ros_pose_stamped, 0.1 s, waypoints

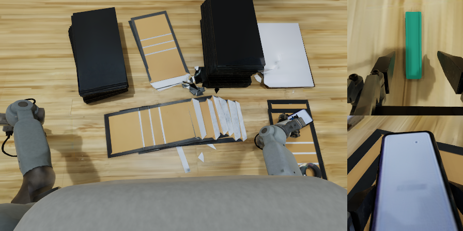R 322 -628 34, 33 -75 -57, -91 -41 0, 84. L 301 663 53, -4 50 -87, 100 8 1, 53. Camera 96 24 946, 30 -4 -95, -4 -100 3
right_pose: {position: {x: 0.3224, y: -0.6280, z: 0.0345}, orientation: {x: 0.744, y: -0.483, z: 0.387, w: 0.252}}
right_gripper: {position: 0.0835}
left_pose: {position: {x: 0.3014, y: 0.6625, z: 0.0527}, orientation: {x: -0.654, y: -0.711, z: -0.177, w: 0.188}}
left_gripper: {position: 0.0528}

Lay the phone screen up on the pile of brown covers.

right_pose: {position: {x: 0.3230, y: -0.6284, z: 0.0279}, orientation: {x: 0.748, y: -0.478, z: 0.387, w: 0.248}}
right_gripper: {position: 0.0419}
left_pose: {position: {x: 0.3007, y: 0.6611, z: 0.0405}, orientation: {x: -0.652, y: -0.712, z: -0.178, w: 0.190}}
left_gripper: {position: 0.0510}
